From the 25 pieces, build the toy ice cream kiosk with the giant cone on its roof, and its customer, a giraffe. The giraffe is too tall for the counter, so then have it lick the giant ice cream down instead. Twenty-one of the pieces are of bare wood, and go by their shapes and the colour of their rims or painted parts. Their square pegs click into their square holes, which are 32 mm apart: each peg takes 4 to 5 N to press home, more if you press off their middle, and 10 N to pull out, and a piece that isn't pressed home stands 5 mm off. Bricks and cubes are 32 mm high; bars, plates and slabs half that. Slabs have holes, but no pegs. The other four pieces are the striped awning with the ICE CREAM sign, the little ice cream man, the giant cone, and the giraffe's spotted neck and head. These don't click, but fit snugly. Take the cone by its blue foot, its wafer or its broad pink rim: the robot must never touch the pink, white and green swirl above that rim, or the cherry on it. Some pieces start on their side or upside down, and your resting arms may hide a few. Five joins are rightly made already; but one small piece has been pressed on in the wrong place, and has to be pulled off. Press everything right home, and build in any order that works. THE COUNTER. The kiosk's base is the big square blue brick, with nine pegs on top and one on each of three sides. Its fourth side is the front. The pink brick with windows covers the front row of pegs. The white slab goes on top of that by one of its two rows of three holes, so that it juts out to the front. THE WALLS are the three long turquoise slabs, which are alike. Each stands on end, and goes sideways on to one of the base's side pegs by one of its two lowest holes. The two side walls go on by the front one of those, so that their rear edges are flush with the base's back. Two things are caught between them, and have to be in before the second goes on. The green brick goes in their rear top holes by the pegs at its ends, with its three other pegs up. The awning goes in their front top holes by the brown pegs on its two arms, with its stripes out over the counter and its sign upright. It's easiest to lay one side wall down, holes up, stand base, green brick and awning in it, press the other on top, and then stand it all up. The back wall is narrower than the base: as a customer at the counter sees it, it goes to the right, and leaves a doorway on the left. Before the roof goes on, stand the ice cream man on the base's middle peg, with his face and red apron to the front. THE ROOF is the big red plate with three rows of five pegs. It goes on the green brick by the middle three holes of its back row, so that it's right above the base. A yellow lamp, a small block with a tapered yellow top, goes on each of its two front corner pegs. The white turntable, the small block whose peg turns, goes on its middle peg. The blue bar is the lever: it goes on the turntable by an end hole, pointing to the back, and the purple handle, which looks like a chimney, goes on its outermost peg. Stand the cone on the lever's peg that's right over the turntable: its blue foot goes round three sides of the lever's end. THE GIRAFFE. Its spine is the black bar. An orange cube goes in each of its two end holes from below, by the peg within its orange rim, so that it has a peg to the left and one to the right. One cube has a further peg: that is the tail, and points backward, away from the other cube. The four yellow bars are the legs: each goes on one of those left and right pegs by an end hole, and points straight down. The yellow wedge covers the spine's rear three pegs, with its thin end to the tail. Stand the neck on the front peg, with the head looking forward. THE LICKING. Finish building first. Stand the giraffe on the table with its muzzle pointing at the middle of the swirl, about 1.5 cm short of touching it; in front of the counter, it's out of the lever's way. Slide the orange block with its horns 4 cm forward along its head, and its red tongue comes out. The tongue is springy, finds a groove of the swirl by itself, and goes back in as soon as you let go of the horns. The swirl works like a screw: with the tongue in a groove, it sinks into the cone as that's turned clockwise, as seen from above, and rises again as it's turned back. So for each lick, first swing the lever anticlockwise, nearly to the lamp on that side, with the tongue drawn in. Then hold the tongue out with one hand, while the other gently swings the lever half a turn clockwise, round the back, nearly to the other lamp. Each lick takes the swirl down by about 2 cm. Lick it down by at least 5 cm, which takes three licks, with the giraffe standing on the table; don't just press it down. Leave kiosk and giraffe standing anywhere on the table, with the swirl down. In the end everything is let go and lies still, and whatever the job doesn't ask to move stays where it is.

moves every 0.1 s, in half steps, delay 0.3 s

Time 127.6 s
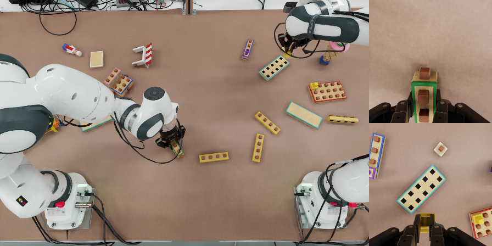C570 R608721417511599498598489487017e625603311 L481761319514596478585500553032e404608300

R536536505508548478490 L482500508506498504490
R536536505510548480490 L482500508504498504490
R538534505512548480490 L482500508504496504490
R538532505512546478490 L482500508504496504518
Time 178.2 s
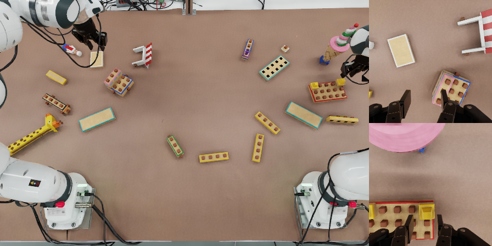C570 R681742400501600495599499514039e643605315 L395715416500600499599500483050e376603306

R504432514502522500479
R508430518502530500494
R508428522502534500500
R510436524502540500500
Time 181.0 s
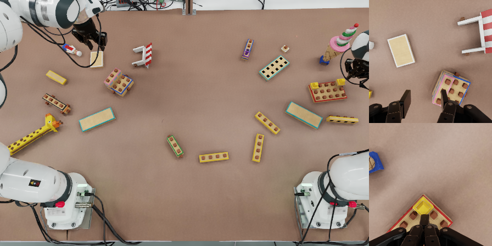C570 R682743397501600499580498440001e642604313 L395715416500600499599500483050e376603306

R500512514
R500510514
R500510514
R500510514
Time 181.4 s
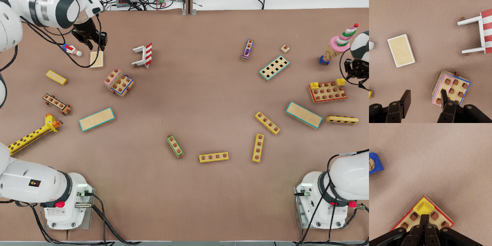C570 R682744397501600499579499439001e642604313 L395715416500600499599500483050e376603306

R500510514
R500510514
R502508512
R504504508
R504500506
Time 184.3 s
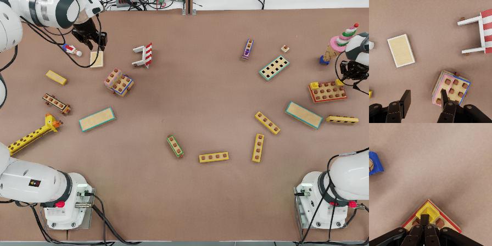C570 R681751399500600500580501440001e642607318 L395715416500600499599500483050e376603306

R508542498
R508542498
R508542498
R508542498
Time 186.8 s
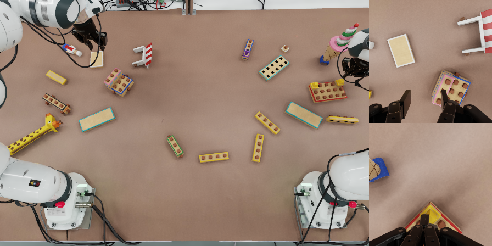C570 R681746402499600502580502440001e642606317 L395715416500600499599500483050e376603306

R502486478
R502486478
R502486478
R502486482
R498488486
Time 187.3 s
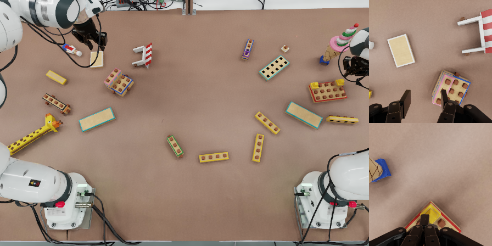C570 R682745401499600502580502441001e642606316 L395715416500600499599500483050e376603306

R496492490
R496496492
R496500494
R496500496
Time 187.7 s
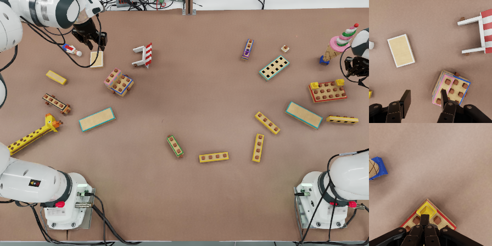C570 R682743400500600500580500440001e642605314 L395715416500600499599500483050e376603306

R496500498
hold
hold
hold
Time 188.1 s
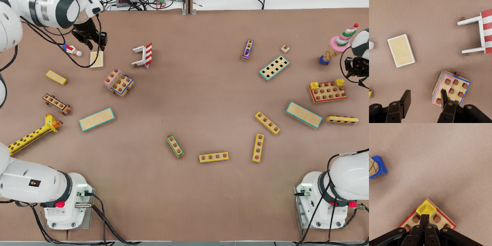C570 R682744399500600500580500440001e642605314 L395715416500600499599500483050e376603306

R500488502
R500478508
R496456516500500500537
R492436524500500500537
R485408540500500500536
R481388552500502500523
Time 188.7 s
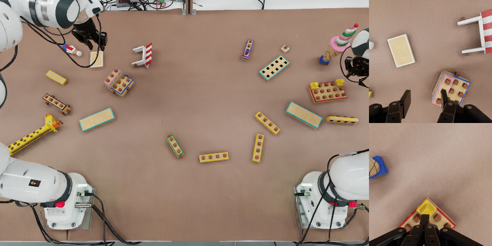C570 R682742399500600500580500440001e642604312 L395715416500600499599500483050e376603306

R475378562500502500510
R471376568
R463382569500502500500
R459388573500504500500
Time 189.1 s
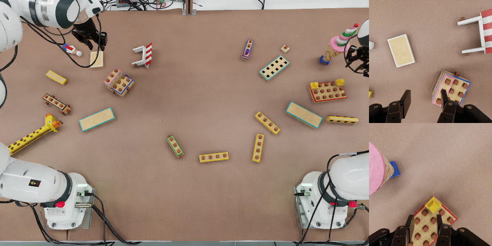C570 R678727405500600500579500439037e640601308 L395715416500600499599500483050e376603306

R445398575
R435404579500504500500
R427424573
R425440567500504500500
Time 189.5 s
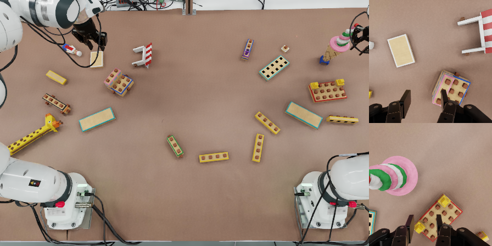C570 R672708413500600500578500437037e639600305 L395715416500600499599500483050e376603306

R429458559
R429480561498504500500
R425498567
R427512571498504498500
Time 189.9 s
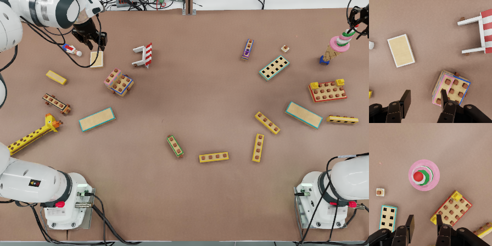C570 R660695421499600501576501435037e636600306 L395715416500600499599500483050e376603306

R429534577
R433548581496504498500
R437558581
R443568581498502500500
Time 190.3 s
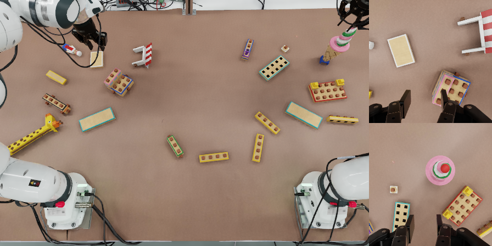C570 R649693427500600501575501433037e634602309 L395715416500600499599500483050e376603306

R445576579498502502500
R449580577
R451588575502502502500
R451594573
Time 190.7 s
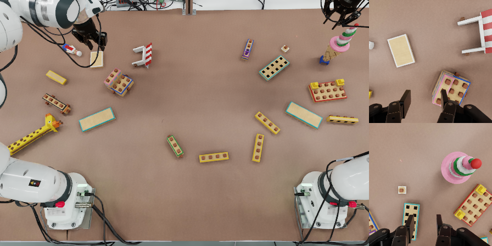C570 R640700434501600499573499432037e632606317 L395715416500600499599500483050e376603306

R451596569502502504500
R453600563502502506500
R455602561502504506500
R457602559502504506500
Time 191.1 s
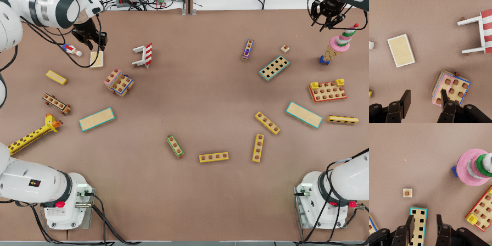C570 R635711440503600499572497431037e629612325 L395715416500600499599500483050e376603306

R459606555502504508500
R459608553502502508500
R461606549504502508500
R467584543504502508500
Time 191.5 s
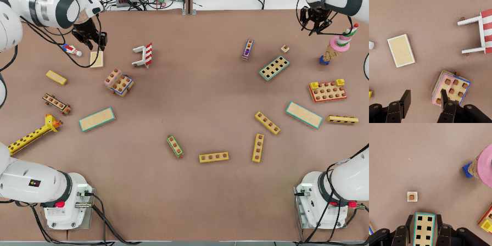C570 R630723445504600499571496430037e627618332 L395715416500600499599500483050e376603306

R471574540502502508500
R473564536502502508500
R475560534502502510500
R475558532502502510500
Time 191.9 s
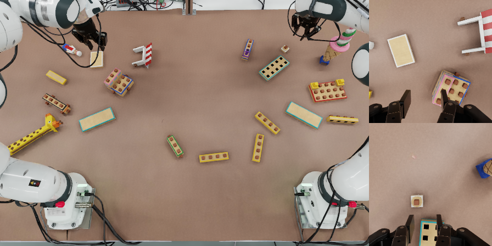C570 R628735448504600499571496430037e626623337 L395715416500600499599500483050e376603306

R478554528502502508500
R480550528504502508500
R480548526504500508500
R480546524502500508500
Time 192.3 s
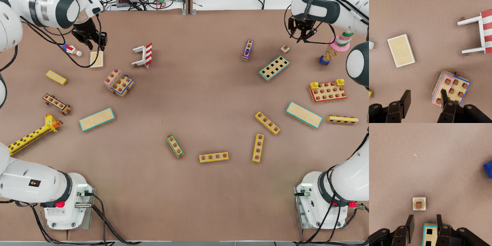C570 R627740450504600498571496430037e625627339 L395715416500600499599500483050e376603306

R482540522502500508500
R482540522502502508500
R484540522502502508500
R484536520502502510500
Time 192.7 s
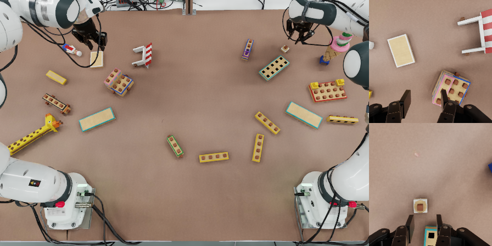C570 R626743450504600499571496430037e625628340 L395715416500600499599500483050e376603306

R484534520502502510500
R484530522502500510500
R484528522504500508500
R484528522504500508500
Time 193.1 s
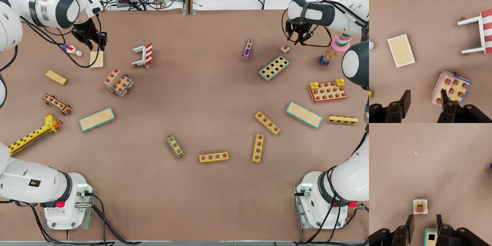C570 R626745450504600499571496429037e625629341 L395715416500600499599500483050e376603306

R484528520502500508500
R484528518502500508500
R486528518502500508500
R486528518502500508500
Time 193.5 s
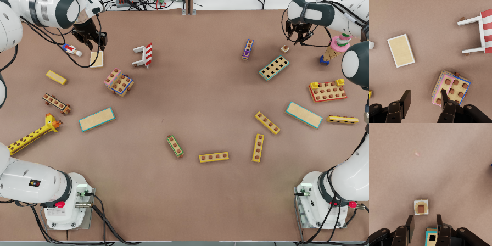C570 R626745451504600499571497429037e625629341 L395715416500600499599500483050e376603306

R486528518502500508500
R486528518502500508500
R486528518502500508500
R488526516502500508500
R492520514500500506500
R498510508
R500500506
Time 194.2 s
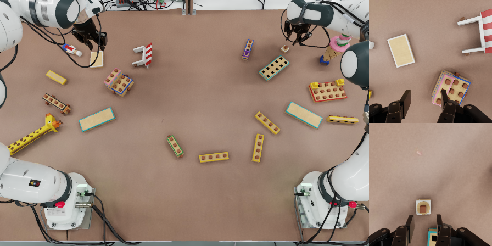C570 R624747452502600500570498429037e624631342 L395715416500600499599500483050e376603306

R502496502
R500494500
R500496498
R500496498
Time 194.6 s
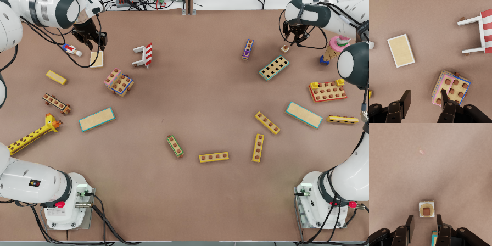C570 R624749453501600500570499428037e624632343 L395715416500600499599500483050e376603306

R500496498
R500496498
R500496498
R500498496
R502498496
R502498496
R500498496
R500498496
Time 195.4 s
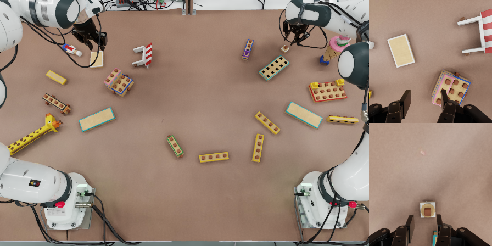C570 R624748453501600500570500428037e625633343 L395715416500600499599500483050e376603306

R498498496
R502510496
R504522496500496502500
R504532496
R504538498
R502536500
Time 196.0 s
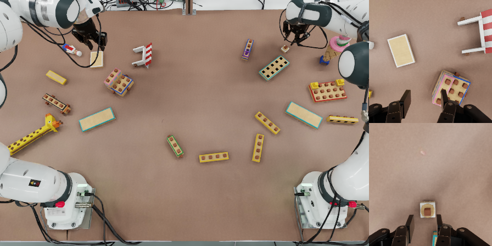C570 R624749453500600500570500429037e625633344 L395715416500600499599500483050e376603306

R500532502
R500526504
R500522504
R500520504
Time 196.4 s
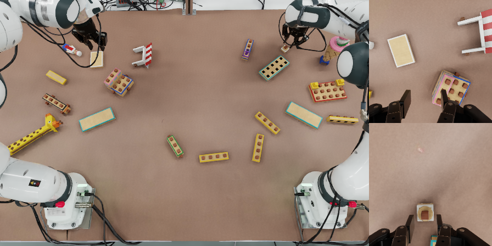C570 R624754452500600499571499429037e625635345 L395715416500600499599500483050e376603306

R500518504
R500514504
R500510506
R500506506
